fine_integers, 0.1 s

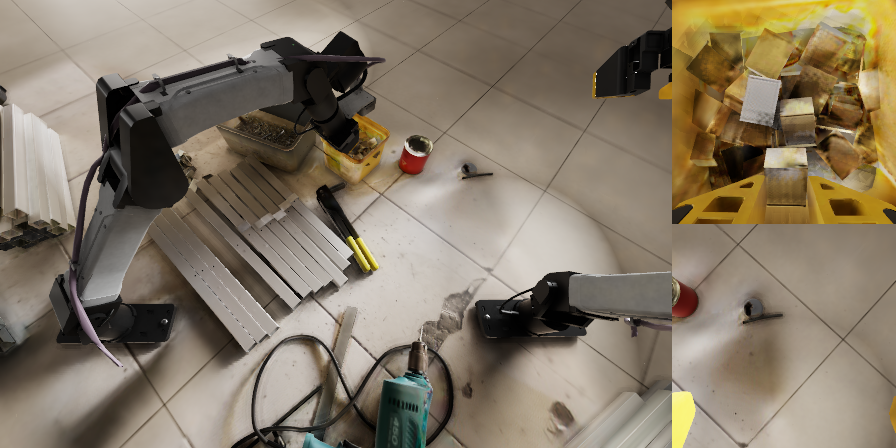R 267 -448 317, 49 -2 -87, -3 -100 1, 94. L 383 -39 101, 29 -33 -90, -74 -67 0, 18. Camera -77 -4 552, 47 -2 -88, -1 -100 2
26703,-44760,31720,30231,-348,7908,9400,38349,-3872,10067,26392,-11705,6147,1835

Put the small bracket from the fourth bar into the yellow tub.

26710,-44752,31735,30229,-344,7918,9400,39705,-4851,11065,25999,-11681,6833,1320
